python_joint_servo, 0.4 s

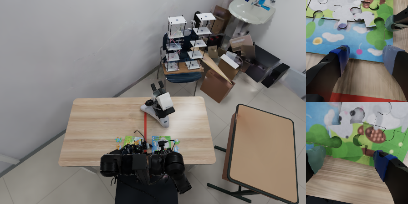R joints -22 19 -20 99 12 -12 -43, 167 -124 20, 33 7 -94, 22 -98 0, 60. L joints -22 -18 69 49 -1 -24 -27, 191 -52 16, 10 -88 -47, -99 -12 0, 40. Camera -155 -47 1329, 51 -1 -86, 0 -100 1
right.servo_j([-0.379, 0.323, -0.350, 1.732, 0.205, -0.205, -0.748])
right.gripper.move(0.060)
left.servo_j([-0.383, -0.322, 1.199, 0.863, -0.016, -0.420, -0.465])
left.gripper.move(0.040)

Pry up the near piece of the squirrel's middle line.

right.servo_j([-0.353, 0.352, -0.377, 1.702, 0.203, -0.132, -0.729])
right.gripper.move(0.059)
left.servo_j([-0.376, -0.338, 1.216, 0.845, 0.005, -0.415, -0.411])
